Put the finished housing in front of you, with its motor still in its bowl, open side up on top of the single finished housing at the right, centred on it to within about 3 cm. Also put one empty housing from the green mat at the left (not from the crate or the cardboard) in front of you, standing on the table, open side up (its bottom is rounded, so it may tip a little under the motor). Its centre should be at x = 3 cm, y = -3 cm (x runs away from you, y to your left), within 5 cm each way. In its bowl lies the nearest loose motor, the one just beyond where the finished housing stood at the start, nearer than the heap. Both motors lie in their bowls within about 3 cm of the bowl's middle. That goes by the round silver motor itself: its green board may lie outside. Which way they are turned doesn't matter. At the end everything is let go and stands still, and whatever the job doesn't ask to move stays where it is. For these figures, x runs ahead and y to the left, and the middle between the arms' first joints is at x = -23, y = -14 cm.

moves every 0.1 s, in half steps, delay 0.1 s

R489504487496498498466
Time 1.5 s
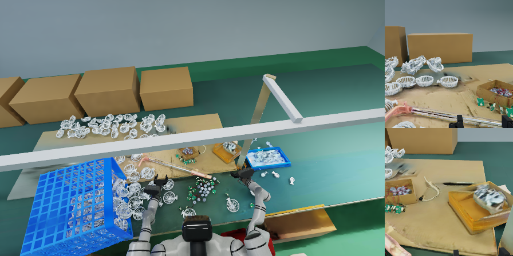C549 R569803411474559576594500533062e570759298 L432804404508528596600501491062e425764273

R479508473494496496466
R455520444484490491477
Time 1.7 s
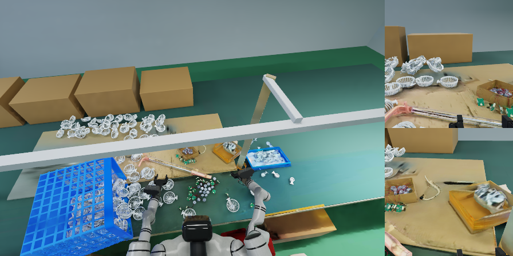C549 R567803409473561575594499534034e570760297 L432804404508528596600501491062e425764273

R440530423475486487495
R425534408471482483500e505508472
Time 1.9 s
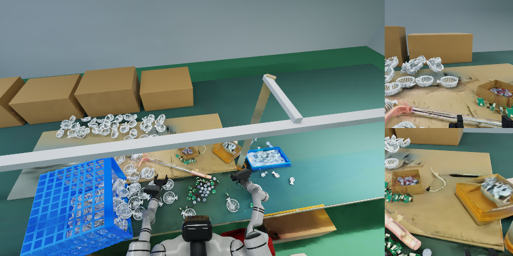C549 R561805401473568568592498539029e569761295 L432804404508528596600501491062e425764273

R423538398467482482500e511504475
R431538395467480478500
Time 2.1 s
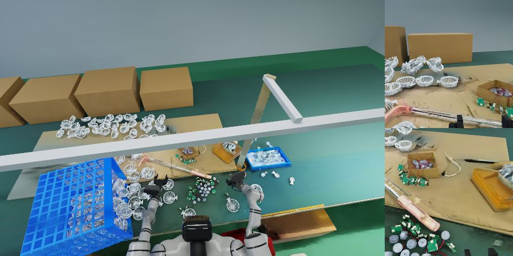C549 R551809391473577557589498545029e568762294 L432804404508528596600501491062e425764273

R433534399469482478500
R419532400467480480500
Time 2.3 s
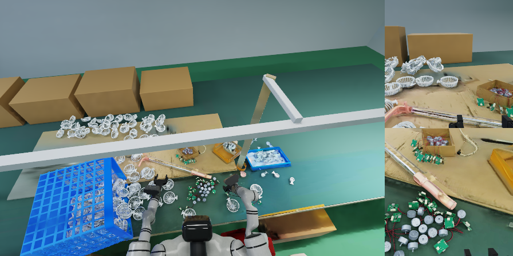C549 R546813380477586546586496551029e567762293 L432804404508528596600501491062e425764273

R415530402467480482500e493494522
R417528402469480482500e498490530
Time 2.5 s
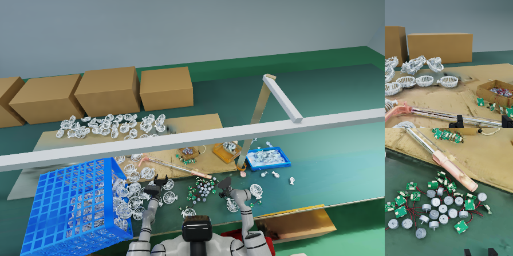C549 R536817369479592533582498557029e565762295 L432804404508528596600501491062e425764273

R427528404471478479500
R429524414477484483500
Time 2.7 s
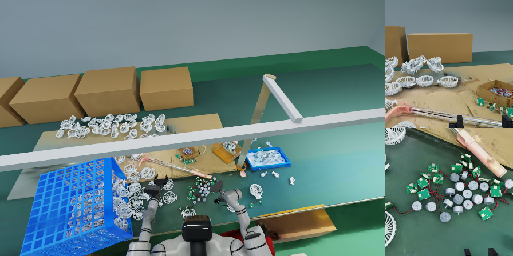C549 R530820359485596522578498563029e563761298 L432804404508528596600501491062e425764273

R426524416481488489500
R447518437490492495500e492500504
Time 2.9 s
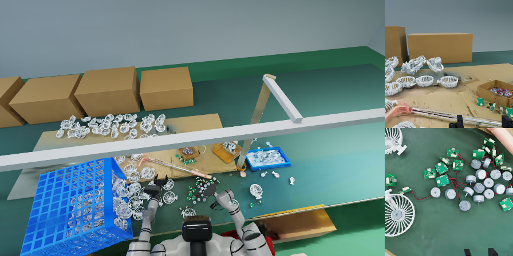C549 R522822351488598515575499566029e559761299 L432804404508528596600501491062e425764273

R464512460e512498503
R489504487
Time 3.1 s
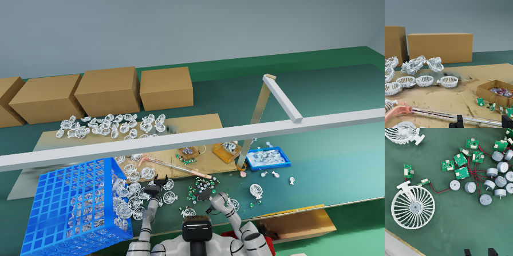C549 R518824346489599513574500568029e559761299 L432804404508528596600501491062e425764273

hold
hold
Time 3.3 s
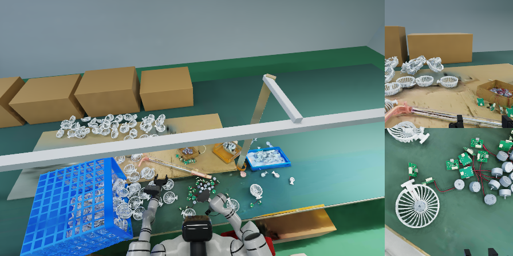C549 R517824345488598513573500568029e559761299 L432804404508528596600501491062e425764273

hold
R486504503
R470506506
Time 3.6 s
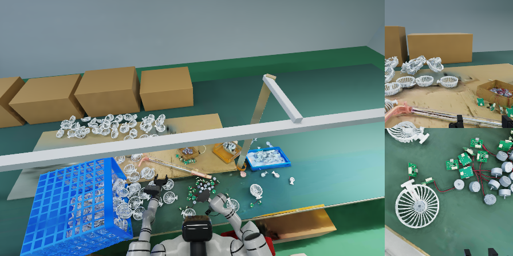C549 R517824346489599513574499567029e559761299 L432804404508528596600501491062e425764273

R432512509e474486535
R405518513500500502500e469474558
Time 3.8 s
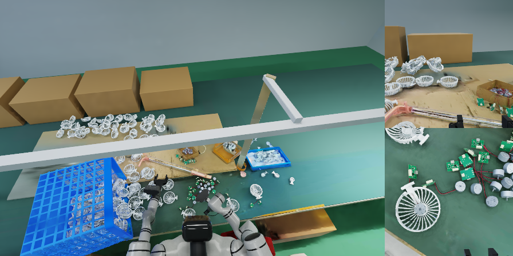C549 R512826346489599512575500566029e556760302 L432804404508528596600501491062e425764273

R399520515
R409522519
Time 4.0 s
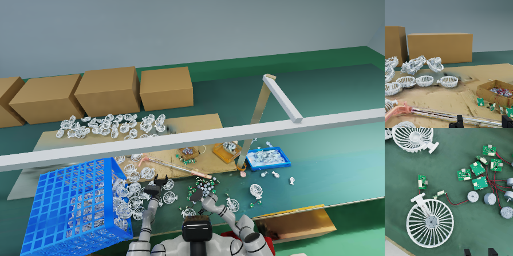C549 R502829348489599513575500566029e553757308 L432804404508528596600501491062e425764273

R430532510
R454540506
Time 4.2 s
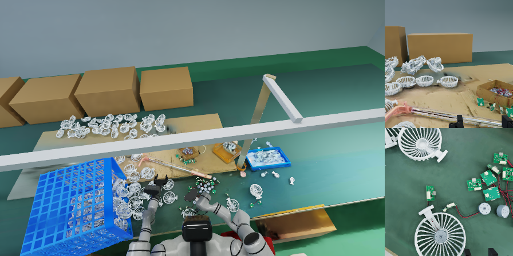C549 R495832349488598513575500567029e550755312 L432804404508528596600501491062e425764273

R480540501
R488530501
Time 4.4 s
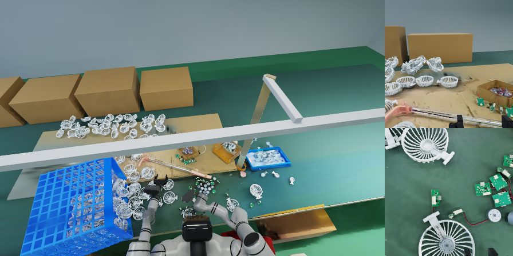C549 R493836349489599513574500567029e548754313 L432804404508528596600501491062e425764273

R494520500e503486520
R496514500e505482524
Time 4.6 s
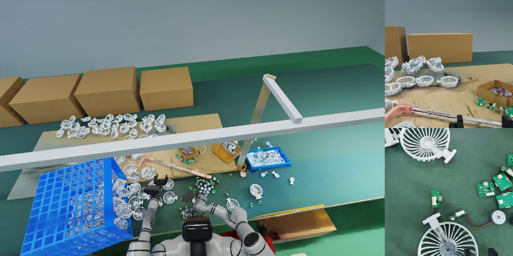C549 R492839348488599512574501567029e549753315 L432804404508528596600501491062e425764273

R500504506500500500471
R500502504500500500471
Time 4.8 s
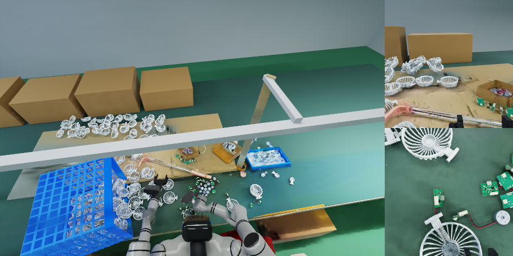C549 R492840349488599512574500567018e549752316 L432804404508528596600501491062e425764273

R498500502500500500483
Re503490512
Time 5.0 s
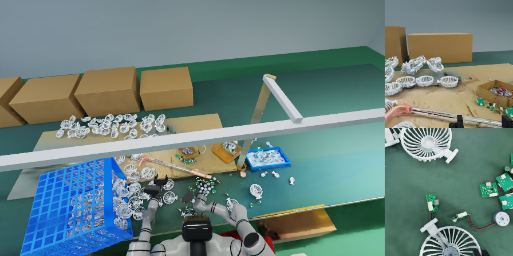C549 R492840349488598513574501567004e549751317 L432804404508528596600501491062e425764273

Re503490512
hold
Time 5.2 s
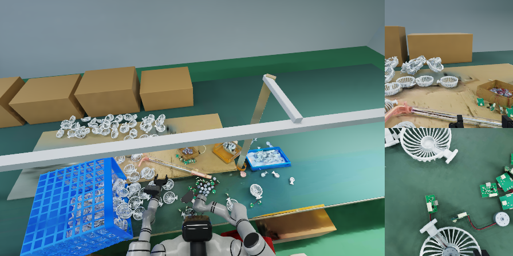C549 R492839349488598513574501567004e549751317 L432804404508528596600501491062e425764273

hold
hold
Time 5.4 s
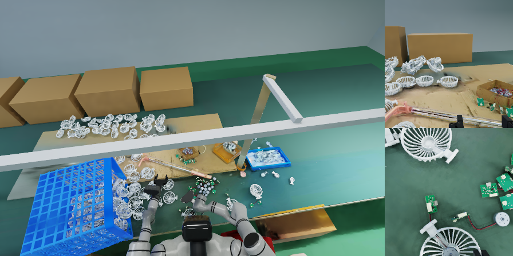C549 R492839349488598513574501567004e549750318 L432804404508528596600501491062e425764273

R502490500
R502480498
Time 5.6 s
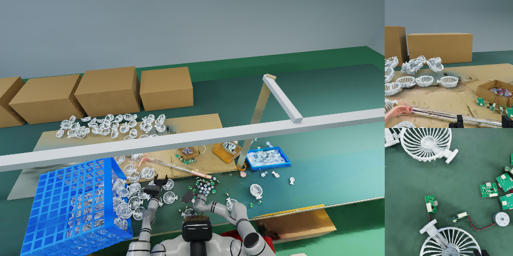C549 R492839349488599512574500567004e550750318 L432804404508528596600501491062e425764273

R502454500
R500432502e520464539
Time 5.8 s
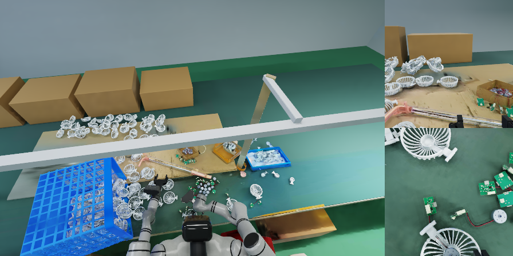C549 R493835348489599512574500567004e551749320 L432804404508528596600501491062e425764273

R522436501e542462540 L511508487492494496466
R548446502 L523514475482486493466
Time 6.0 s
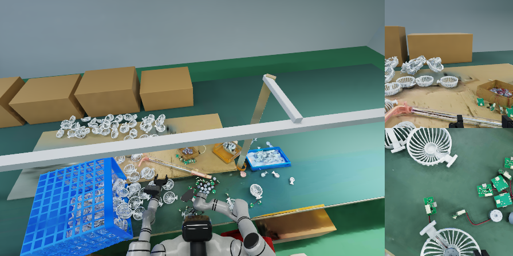C549 R493828348488599512574501567004e554746322 L436806402508531595600498492051e420763274

R586470494502498500498 L520518461468474494477
R611488486500496500498 L518528451455460490494
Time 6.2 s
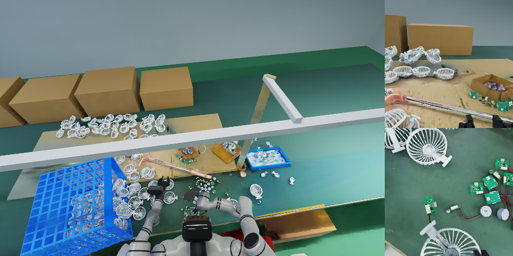C549 R500824348487598513573500568004e562745323 L437807399500540591600496502029e414760278

R637500483 L551532443449460483500
R641500483500498498498 L563534441449462481500
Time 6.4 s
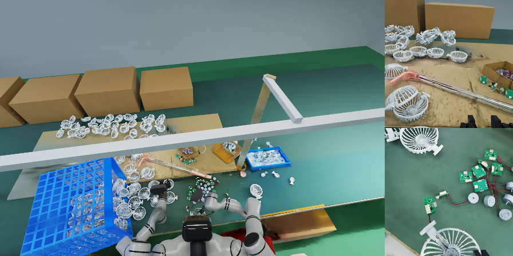C549 R513824346488598513572500570003e574744320 L441811393489556582598493518028e416760285

R643500479 L573532440451462478500
R643500479500498500498 L575532438451462478500e587488590
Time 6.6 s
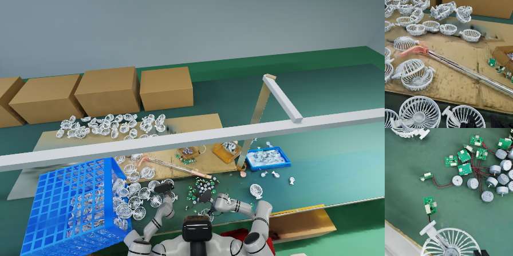C549 R527824344488598513570499571003e586742314 L446814387482571569594491534028e425760293

R643498481500498500498 L579534436449464481500e579472594
R643498479500498500498 L569528440451466482500
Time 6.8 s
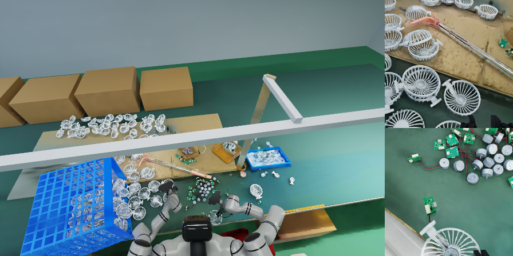C549 R541824342488598513569499573003e597737307 L452818380479583551587492549028e433758301

R631496479e577454410 L573528440453468482500
R623496478498500500498e560456415 L575530436455468482500
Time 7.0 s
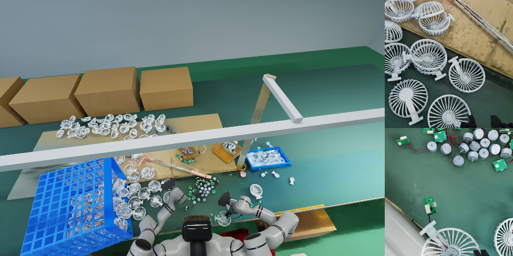C549 R555823341488598513567499574003e605733298 L458821374479592534579495561028e441754308

R587498482 L562522451474482491500e536466540
R561500487 L546514466490498497500e509484518
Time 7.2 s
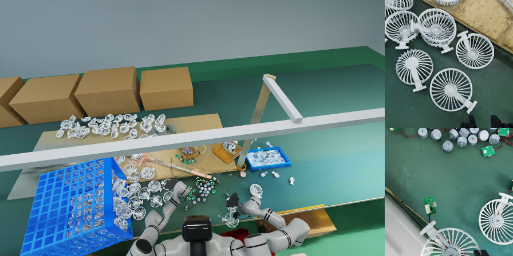C549 R566823338488599511567499574003e610729292 L466824368481596521574499568028e446751312

R524498497 L517508483
R508498498 L502502496
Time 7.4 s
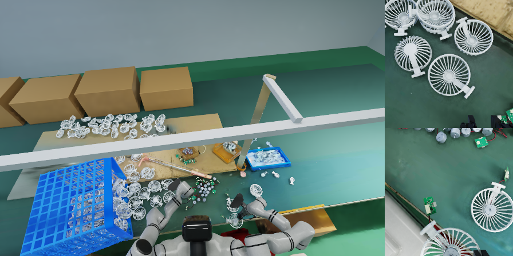C549 R569823338488599511567500574003e611727289 L468825366482596520574500567028e446751313

R494498500
R494498500
